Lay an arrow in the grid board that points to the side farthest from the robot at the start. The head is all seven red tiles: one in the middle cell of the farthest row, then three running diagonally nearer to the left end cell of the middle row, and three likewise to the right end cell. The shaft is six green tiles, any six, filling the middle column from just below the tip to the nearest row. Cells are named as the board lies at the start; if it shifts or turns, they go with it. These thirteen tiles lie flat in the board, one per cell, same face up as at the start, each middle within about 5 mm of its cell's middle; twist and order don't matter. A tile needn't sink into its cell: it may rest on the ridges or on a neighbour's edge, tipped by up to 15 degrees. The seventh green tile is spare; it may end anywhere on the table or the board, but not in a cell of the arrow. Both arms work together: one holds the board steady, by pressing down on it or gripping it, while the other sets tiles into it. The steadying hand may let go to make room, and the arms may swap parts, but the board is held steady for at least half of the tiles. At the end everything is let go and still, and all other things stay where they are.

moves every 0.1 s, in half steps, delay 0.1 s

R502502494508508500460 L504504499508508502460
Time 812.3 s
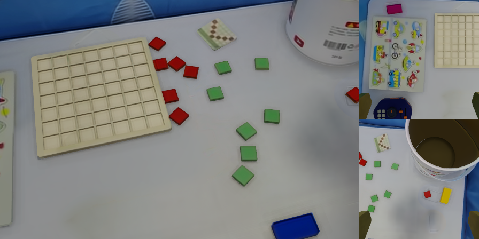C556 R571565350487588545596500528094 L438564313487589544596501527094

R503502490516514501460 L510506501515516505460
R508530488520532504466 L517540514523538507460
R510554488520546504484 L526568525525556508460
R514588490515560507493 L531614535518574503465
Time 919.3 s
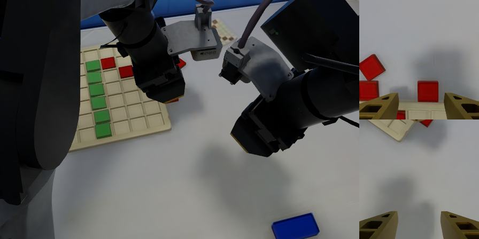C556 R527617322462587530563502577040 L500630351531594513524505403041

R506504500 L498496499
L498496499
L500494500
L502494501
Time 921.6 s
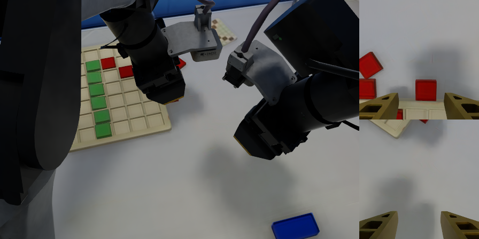C556 R528618322462587530564501577040 L500630350530595512526504403041

L506506508504500499500
L502534494496500501500
L500558481484500503500
L495564475480500504500
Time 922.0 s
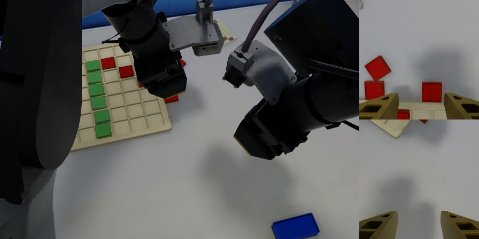C556 R528618322462587530564501577040 L501629352531594514525506403041

L495570475480500504500
L495560477482500503500
L496548480484500503500
L495542482487500502500
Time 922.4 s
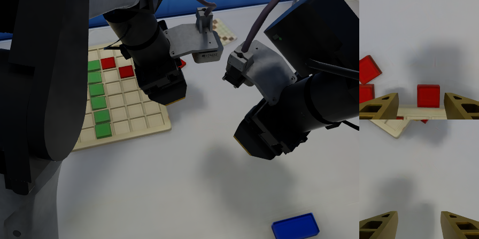C556 R528618322462587530564501577040 L501632351530595511525503403041

L497542482487500502500
L497540482489500503500
L497540484489500503500
L497534484489500503500
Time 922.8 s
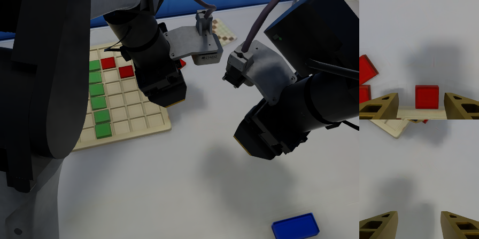C556 R528618322462587530564501577040 L500634350530595509525501403041

L497522489493500502500
L500510494
L499506496
L499506496
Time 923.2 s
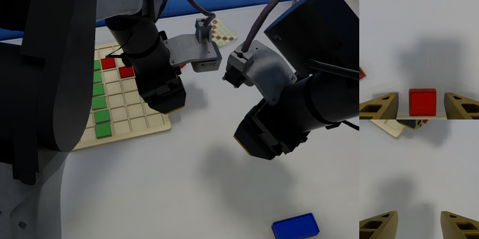C556 R528618322462587530564501577040 L500637349529595506525499403041

L499506496498500499460
L499506496498500499460
L499506496498500499479
L499506496498500499479
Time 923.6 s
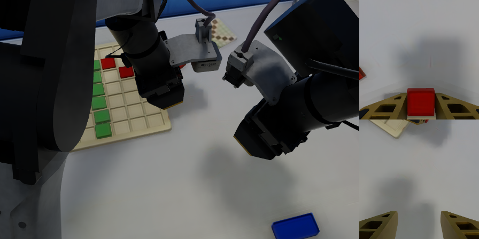C556 R528618322462587530564501577040 L500637349529595506525499403022

L500506494497500501479
L503442516516500497490
L509378538533500494490
L488366557538500493490
L468364574540500494490
L424402589528502498490
L381438591516502503490
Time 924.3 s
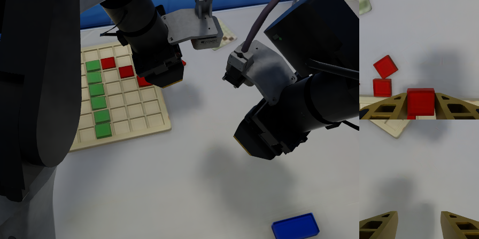C556 R528618322462587530564501577040 L500627354531594515525507403022

L364462600511504504490
L364484592508506502490
L388486578508510500490
L406476571513510500490
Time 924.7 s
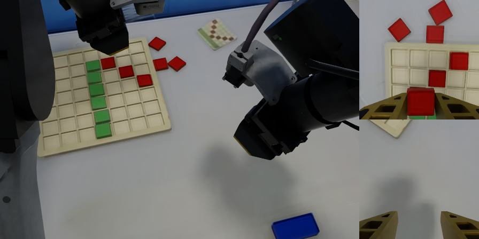C556 R528618322462587530564501577040 L476622367527595515528507404022

L438470556515510498490
L461472544513510498490
L483512514499508496490
L496554492487506494490
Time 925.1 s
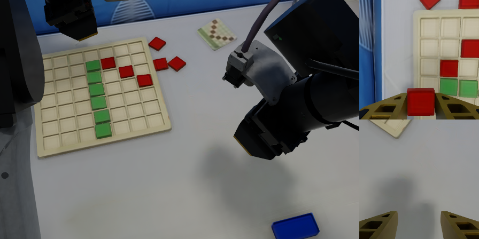C556 R528618322462587530564501577040 L466622374526595515526509404022

L499548489490504493490
L498526493494502494490
hold
L497492503504500495490
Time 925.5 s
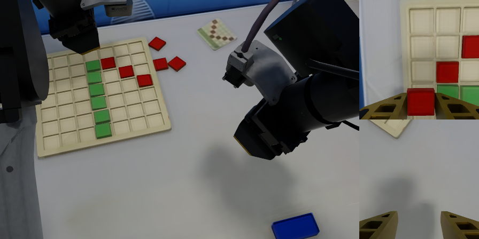C556 R528618322462587530564501577040 L466629372527596509524502403023

L496492505504500495490
L497492503504500495490
L495492503
L496492501
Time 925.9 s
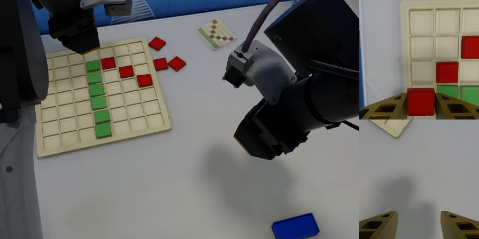C556 R528618322462587530564501577040 L466629372528596509524502403023

L498494499
L502494501
L502494501
L502494501
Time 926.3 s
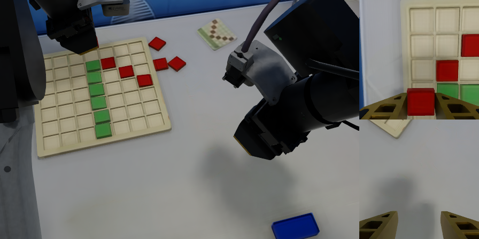C556 R528618322462587530564501577040 L465629372529595509524501403023

L499494502
L500494500
L502494501
L502494501
L499494502
L499494502
L499494502
L499494502
L499494502
L499494502
L499494502
L499494502
L499494502
L494510500498500499504
L488524498494498500500
L490526499494498500500
L489530501
L491530501
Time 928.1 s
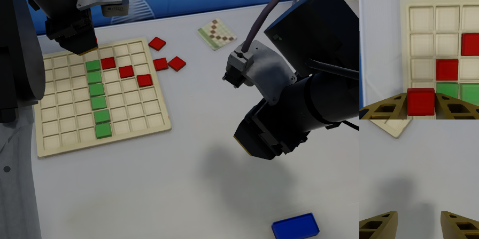C556 R528618322462587530564501577040 L465629372529595509524501403023

L494530498494498500500
L494530498494498500500
L494530498494498500500
L494530498494498500500
L494530498494498500500
L494530498494498500500
L494528498494498500500
L496518499
L497506501
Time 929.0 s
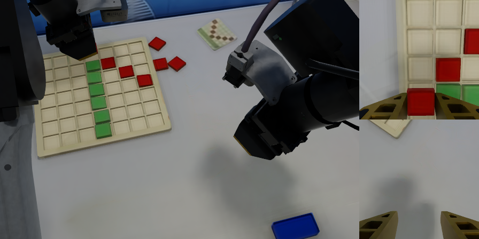C556 R528618322462587530564501577040 L464633371530595506525498403023

L499496504
L499494504
L499494504
L499496504
hold
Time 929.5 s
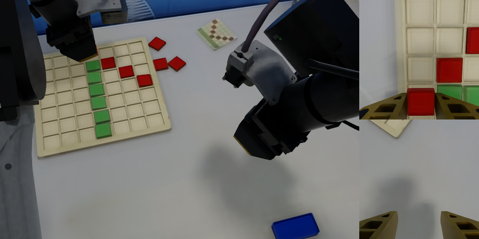C556 R528618322462587530564501577040 L464633371530595506525498403023

hold
hold
L500498500500500500514
L500500500500500500511
L500500500500500500506
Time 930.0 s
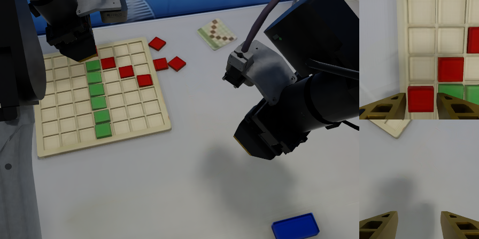C556 R528618322462587530564501577040 L464633372529595506525499403031

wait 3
L499460504508500500500
L499422510518500502500
L521414521521494498504
L543408530525486495500
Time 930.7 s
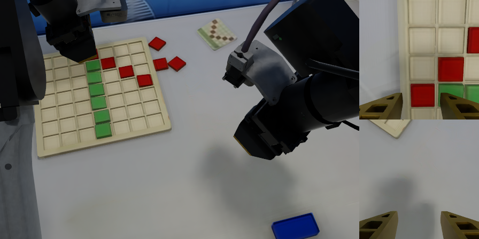C556 R528618322462587530564501577041 L464632372529595507526500403035

L591420539524472489500
L637440537519462479500
L661466521506458473500
L654482510499454468500
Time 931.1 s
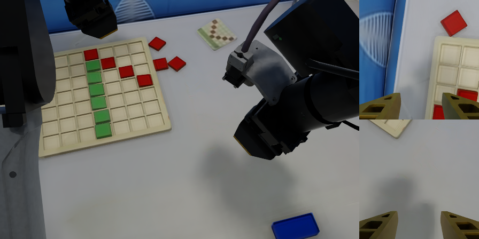C556 R528618322462587530564501577041 L476624381529592526538514409037

L609516499489458474500
L573542487483466482500
L540540481483478488500
L517544478483486493500
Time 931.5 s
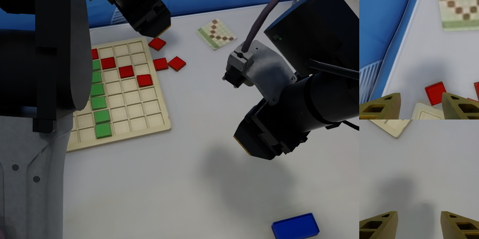C556 R528618322462587530564501577041 L492627384533589530553509416037

L512542476485494495500
L511536478488498498500
L512528481490500499500
L512524483492502498500
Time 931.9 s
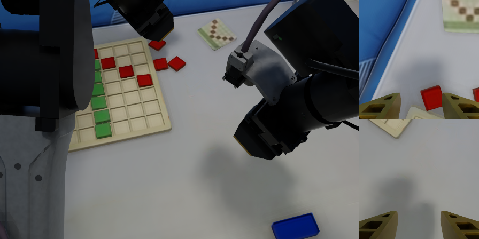C556 R528618322462587530564501577041 L493629383533590529559504420037

L512524483492502500500
L512524483492502500500
L512520483494502498500
L509514486
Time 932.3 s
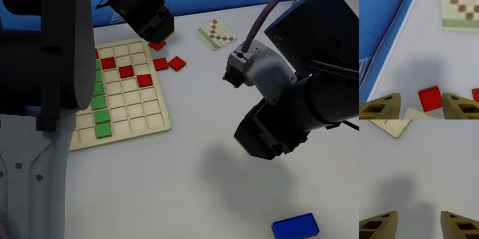C556 R528618322462587530564501577041 L493630383533590528560503420037

L506504495
L503494503
L503492505
L503492503
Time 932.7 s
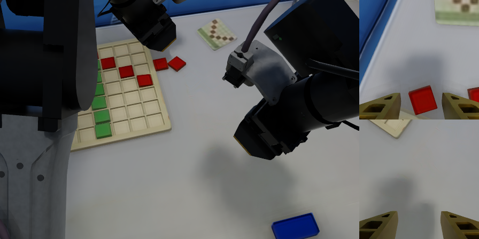C556 R528618322462587530564501577041 L494633381533591525559501419037

L501494503
L501494503
L501494503
L499494502
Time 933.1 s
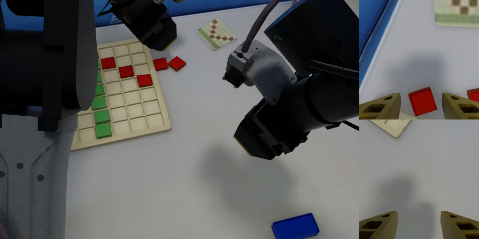C556 R528618322462587530564501577041 L495633381534591525559500419037

L499494502
L499496502
L499496502
L499496502
L500496500
L500496500
L500496500
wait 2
L503498499
hold
L504506495497500501500
L502512494496500501500
L502522492493500502500
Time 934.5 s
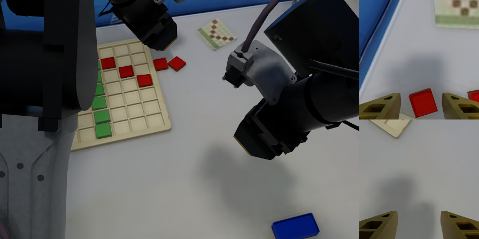C556 R528618322462587530564501577041 L495633381534590526559501419037

L499530491491500501500
L498530493491500501500
L498530493493500502500
L500528494493500502500
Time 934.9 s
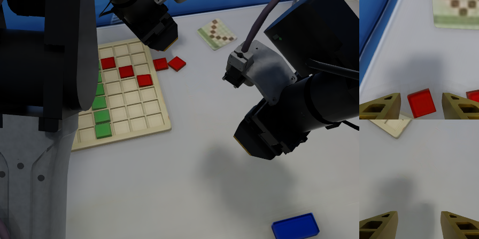C556 R528618322462587530564501577041 L495633381534591525559500419037

L500528494493500502500
L500528494493500502500
L498528493493500502500
L497526495493500502500
L497520495
L498508499
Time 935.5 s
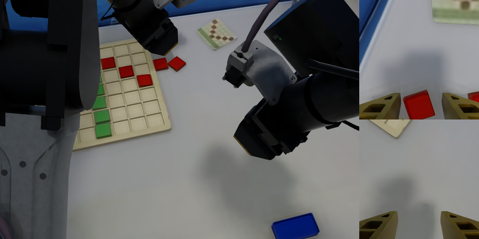C556 R528618322462587530564501577041 L495636380534591523559498419037

hold
hold
L499500502500500500463
L499500504502500501463
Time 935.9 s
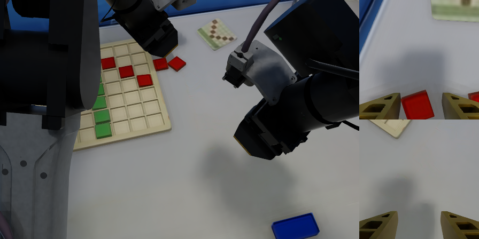C556 R528618322462587530564501577041 L495637380534591522559498419037

L499500502500498500476
L499500502500498500476
L499500502502500501475
L500442513513500498490
L503386524526500498490
L484368518530508499490
L465354510535518501490
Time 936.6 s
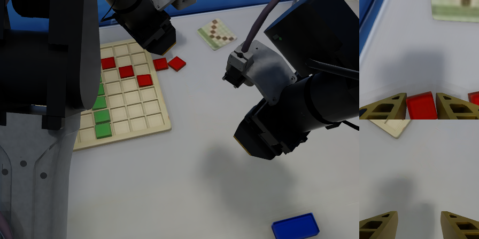C556 R528618322462587530564501577041 L495636380534591522559498419025

L430386491529536503490
L397434468519550506490
L372464460515560507490
L371468464517568507490
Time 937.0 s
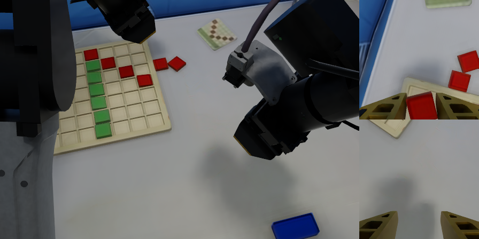C556 R528618322462587530564501577041 L484626376536591521547502412025

L391464468519570506490
L404468478524570505490
L430488482518558502490
L449502488513546500490
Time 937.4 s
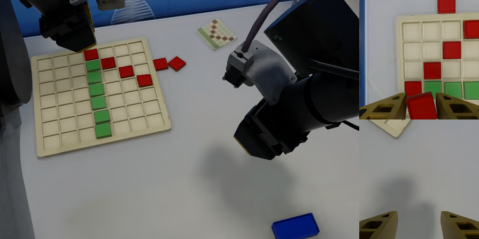C556 R528618322462587530564501577041 L465623368537592511520504402025

L477524487504530495490
L494542479494520492490
L501532484494510492490
L500516487498506493490
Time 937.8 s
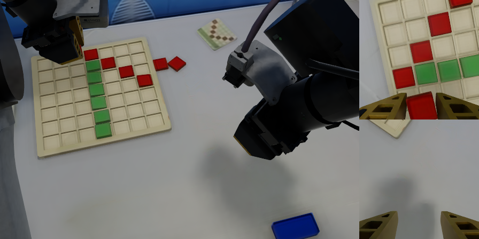C556 R528618322462587530564501577041 L461628365539592504506502400025

L499502491500504494490
L498496493
L497496495
L499496496
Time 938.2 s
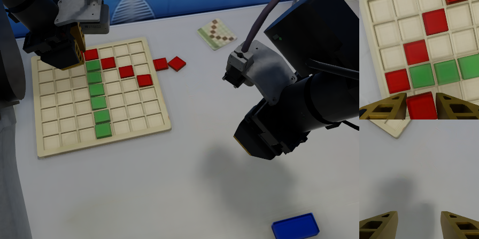C556 R528618322462587530564501577041 L461630364539592502504501400025

L499496497
L499498496
hold
hold
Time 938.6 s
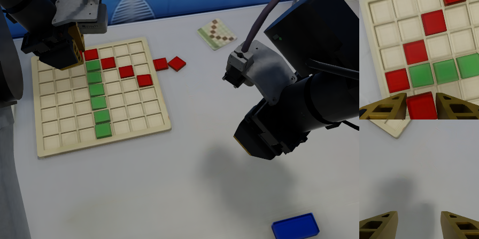C556 R528618322462587530564501577041 L461630364541591503503501400025

hold
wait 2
L497508497497498501490
L494516494496498501490
L495518494
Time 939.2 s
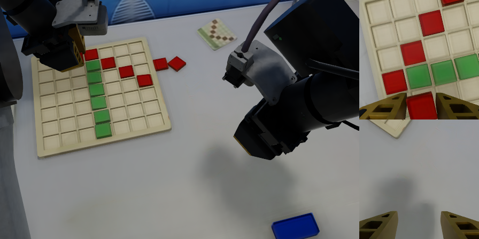C556 R528618322462587530564501577041 L461630363542591502503500400025

L496520499496498501490
L498516499
L497514503
L497510503
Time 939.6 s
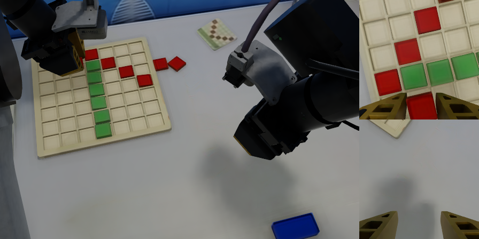C556 R528618322462587530564501577041 L461632362542591500504498400025

L496510505
L496510505
L496508505
L497506503
L496502505
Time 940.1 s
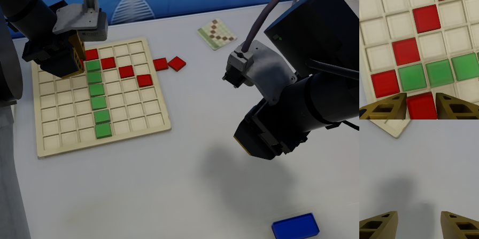C556 R528618322462587530564501577041 L461633362543590499504497400025

L497498503
L497498503
L497498503
L497498503
L497498503
L497498503
L497498503
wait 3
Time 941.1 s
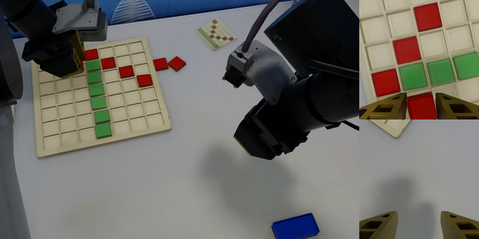C556 R528618322462587530564501577041 L461633362542591499504497400025

hold
L499500504
L498500506
L498500506
hold
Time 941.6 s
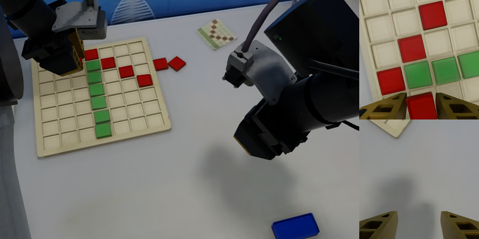C556 R528618322462587530564501577041 L460633364542591500504499400025

hold
hold
L501500496
hold
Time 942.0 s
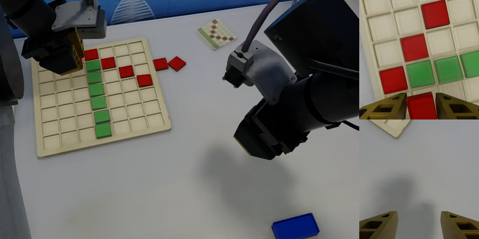C556 R528618322462587530564501577041 L460633364542591501504499400025

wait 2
L503500497
L504498493
L504500493
L504500493
L505500491
L505500491
L505500491
L504496493
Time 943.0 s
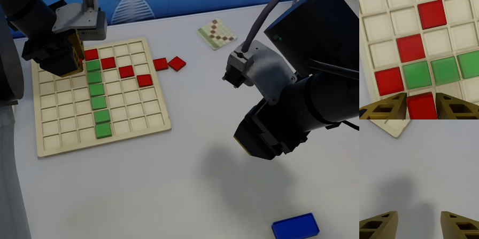C556 R528618322462587530564501577041 L460634363542591499504497400025

L503492497
L502488501
L501486503
L501486504
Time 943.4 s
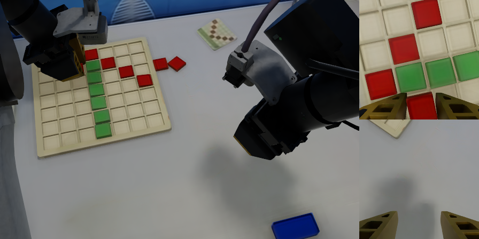C556 R528618322462587530564501577041 L461635362542591498504495400025

L499486504
L499488502
L499492502
hold
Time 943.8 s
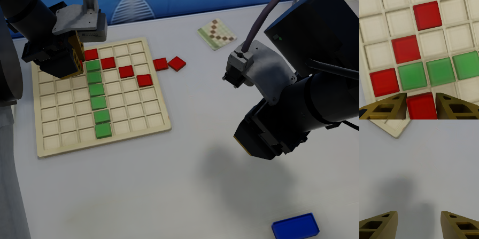C556 R528618322462587530564501577041 L461633362542591499504497400025

hold
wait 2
L500502500500500500514
L500502500500500500511
L500502500500500500509
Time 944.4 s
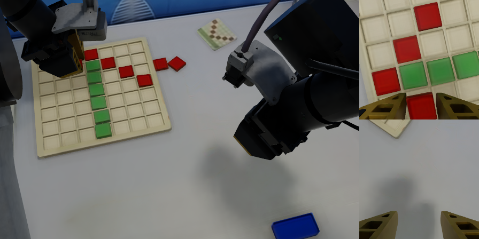C556 R528618322462587530564501577041 L460633362542591499504497400031

hold
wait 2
L498464506508500500500
L498426512518500503500
L515422517522498505505
